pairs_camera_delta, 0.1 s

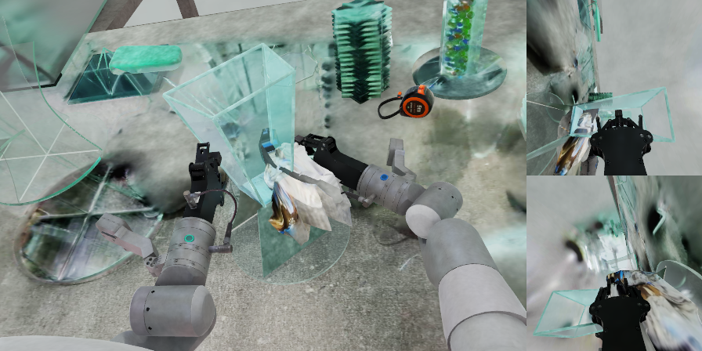R 69 -47 841, -76 -40 52, -2 81 59, 30. L -77 -26 718, 12 -73 67, -24 -68 -70, 0. Camera 704, -20 -68 -71

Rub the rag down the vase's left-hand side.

R: position x=-7 y=+12 z=+3 rotation rx=-0.7 ry=-0.2 rz=-1.7 grip=-30
